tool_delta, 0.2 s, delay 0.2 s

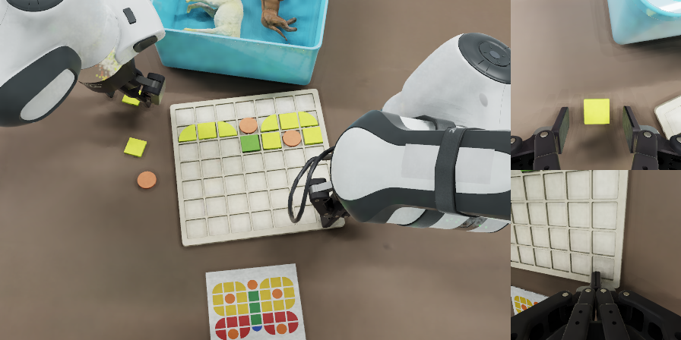R 95 841 362, -36 93 -5, 92 36 13, 0. L -180 845 555, 9 96 25, 95 0 -32, 55. Camera 860, 0 89 46, 100 0 0

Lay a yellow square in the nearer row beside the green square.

R490505508501500501499 L499500500500500500459
